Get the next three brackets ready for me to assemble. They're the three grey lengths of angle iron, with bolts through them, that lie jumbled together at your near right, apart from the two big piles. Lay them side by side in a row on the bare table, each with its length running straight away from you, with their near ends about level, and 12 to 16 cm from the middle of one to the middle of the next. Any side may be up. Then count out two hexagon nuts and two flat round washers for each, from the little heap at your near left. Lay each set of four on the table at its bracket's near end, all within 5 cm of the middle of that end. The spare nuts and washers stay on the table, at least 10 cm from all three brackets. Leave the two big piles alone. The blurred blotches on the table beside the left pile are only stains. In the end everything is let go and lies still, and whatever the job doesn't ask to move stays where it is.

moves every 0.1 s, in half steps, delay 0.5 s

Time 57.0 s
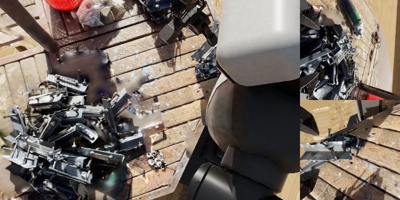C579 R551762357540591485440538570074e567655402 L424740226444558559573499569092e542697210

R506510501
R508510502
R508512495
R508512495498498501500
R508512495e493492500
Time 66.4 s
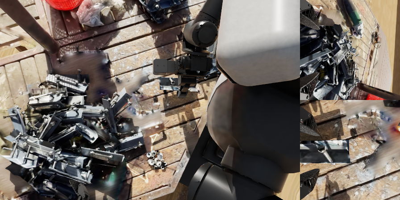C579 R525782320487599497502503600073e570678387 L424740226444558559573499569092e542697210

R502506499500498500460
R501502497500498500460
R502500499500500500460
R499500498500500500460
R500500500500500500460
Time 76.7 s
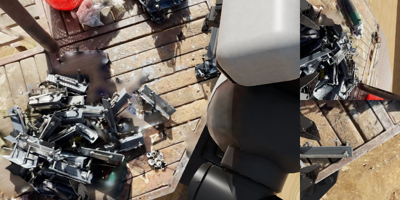C579 R562773367509600498597491477053e619660393 L424740226444558559573499569092e542697210

R500514500
R499510498
R499510498
R497512499
R499510498
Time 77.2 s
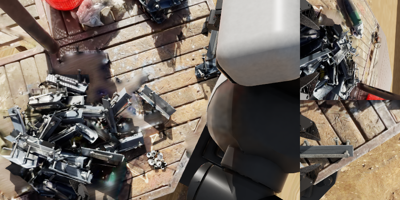C579 R562776367509600500597491477053e619663391 L424740226444558559573499569092e542697210

R499512498
R499514498
R499510498
R496504498500498500460
R496502498500498500460
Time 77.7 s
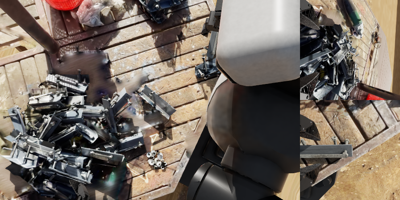C579 R563779367509600500597491477053e619664390 L424740226444558559573499569092e542697210

R496500498500500500460
R499500498500500500472
R499500498500500500472
R499500498500500500471
hold
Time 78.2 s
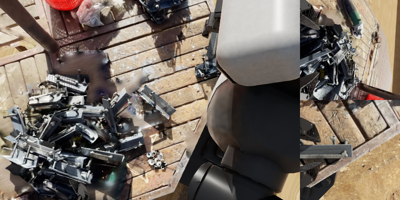C579 R563781367509600500597491477037e619665390 L424740226444558559573499569092e542697210

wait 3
R497474507
R494446513
R493430522
R490428521
R479438501500486500490
R464446485499474503490
R454472466499466506490
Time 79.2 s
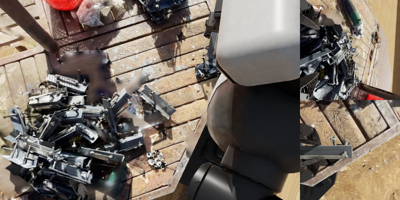C579 R562778367510600500597491477030e618664391 L424740226444558559573499569092e542697210

R454494458501464504490
R455506448499464503490
R455506448499464503490
R452506452498464504490
R452506452498462504490
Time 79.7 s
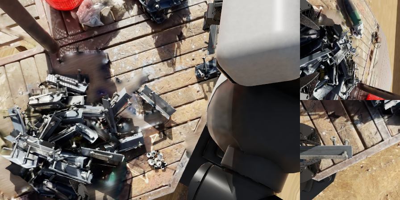C579 R557763366509600501599491490030e617657396 L424740226444558559573499569092e542697210

R453506454499464503490
R452506452499464503490
R452506452499464503490
R451506453501464504490
R451508453499462506490
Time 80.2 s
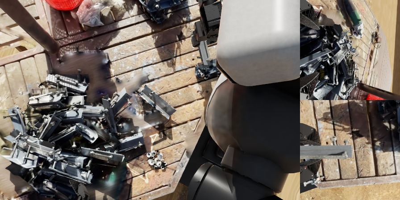C579 R547764353506600501597494523030e611668392 L424740226444558559573499569092e542697210

R452510452499462503490
R457514459499468503490
R460516464499474503490
R471514474501478502490
R481508486501488502490e468502502
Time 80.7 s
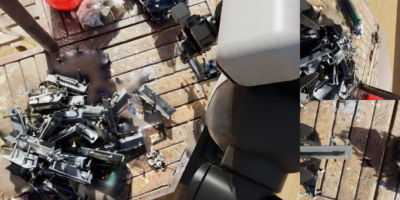C579 R536766340503600502584496555030e601677387 L424740226444558559573499569092e542697210

R491514497501496502490e478496507
R494520502500498500490
R497520502
R496514501500498500490
R497514499
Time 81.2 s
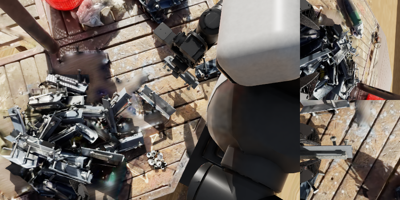C579 R527770330501600501568498574030e590683383 L424740226444558559573499569092e542697210

R496514501
R497512499501498502490
R497512499e487494506
R497506499e488494508
R498500504
